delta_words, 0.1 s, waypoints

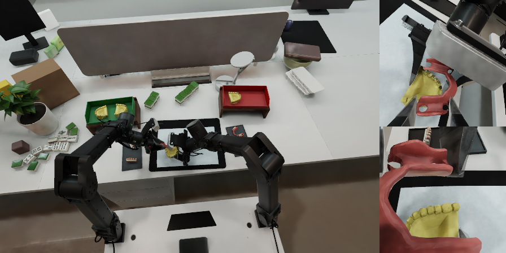R -91 840 393, -78 62 0, 0 0 100, 58. L -137 771 393, 82 57 3, 32 -42 -85, 33. Camera 887, -1 84 54, 100 2 0

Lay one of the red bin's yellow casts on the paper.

R left 9 down 19 near 6 ccw 2 tipleft 1 close 5 L left 4 down 24 near 6 tipaway 13 cw 7 tipleft 1 close 5
